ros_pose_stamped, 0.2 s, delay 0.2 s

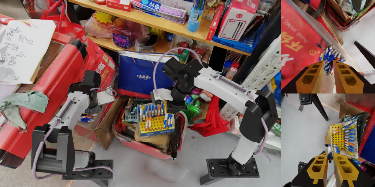R 212 -30 154, -24 33 -91, 97 12 -21, 10. L 266 299 90, 27 11 -96, -87 -40 -29, 19. Camera -158 87 959, 49 0 -87, -1 -100 0
right_pose: {position: {x: 0.2117, y: -0.0297, z: 0.1543}, orientation: {x: -0.662, y: -0.720, z: -0.043, w: 0.203}}
right_gripper: {position: 0.0104}
left_pose: {position: {x: 0.2657, y: 0.2988, z: 0.0895}, orientation: {x: -0.832, y: 0.536, z: -0.085, w: 0.119}}
left_gripper: {position: 0.0186}

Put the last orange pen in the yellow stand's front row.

right_pose: {position: {x: 0.2143, y: -0.0306, z: 0.1288}, orientation: {x: -0.642, y: -0.737, z: -0.041, w: 0.208}}
right_gripper: {position: 0.0000}
left_pose: {position: {x: 0.2570, y: 0.3256, z: 0.0716}, orientation: {x: -0.719, y: 0.670, z: -0.047, w: 0.181}}
left_gripper: {position: 0.0142}
